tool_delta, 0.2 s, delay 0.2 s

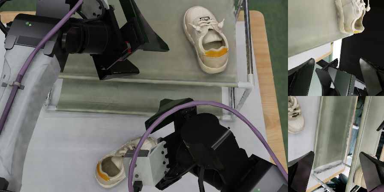R 29 667 254, -61 56 56, -12 -77 63, 87. L -9 589 361, 72 61 34, 62 -78 7, 86. Camera 864, -2 90 43, 100 2 0

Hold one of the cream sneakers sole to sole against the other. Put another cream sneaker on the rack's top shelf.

R476533468493482545499 L464466464504499530501
